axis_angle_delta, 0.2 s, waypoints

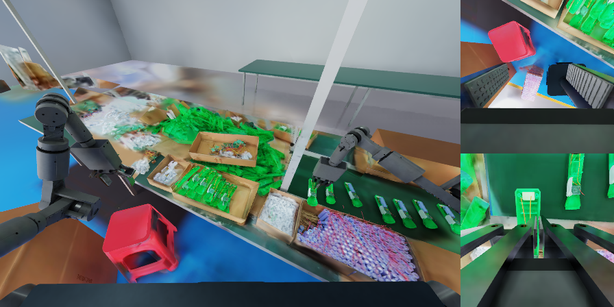R 536 -434 130, 15 -8 -99, -41 -91 0, 2. L 431 417 295, 2 -2 -100, -3 -100 2, 81. Base. Camera 56 0 774, 75 0 -66, -1 -100 -1

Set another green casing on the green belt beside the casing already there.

right position: 9.0 -7.0 -2.0; rotation: 0.62 -0.73 0.29 0.8; gripper: 0.0
left position: 0.0 0.0 0.0
base: 0.0 0.0 0.0
